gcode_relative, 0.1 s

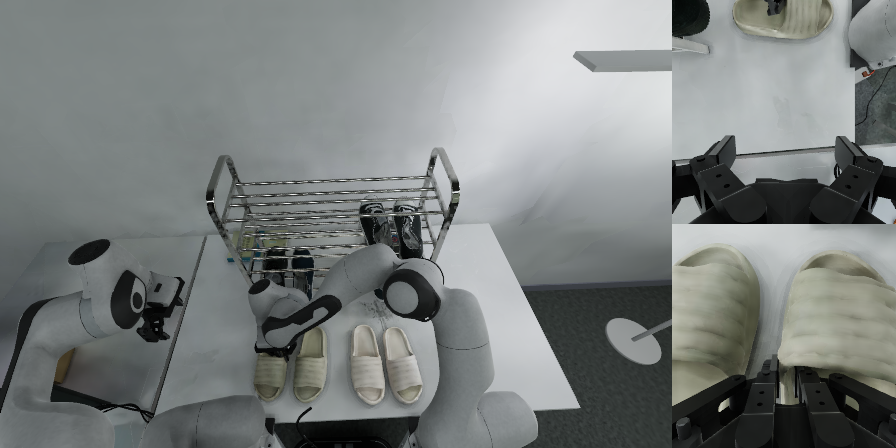R 237 198 47, -34 -12 -93, -5 99 -11, 11. L 244 452 368, 1 -3 -100, -100 6 -1, 85. Camera -81 -4 1135, 65 1 -76, -1 -100 -2

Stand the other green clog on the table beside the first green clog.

T1 G91 G1 X-0.3 Y0.0 Z-0.3 A-0.1 B0.2 C0.0 S28.1
